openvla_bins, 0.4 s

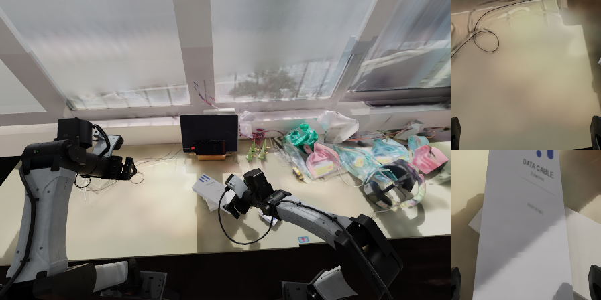R 27 192 781, -58 17 79, 54 -65 54, 98. L -344 65 626, 4 22 97, 100 5 -5, 98. Camera 836, 0 -65 -76

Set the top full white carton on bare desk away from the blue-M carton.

128 129 129 129 128 128 254 128 128 128 128 128 128 254
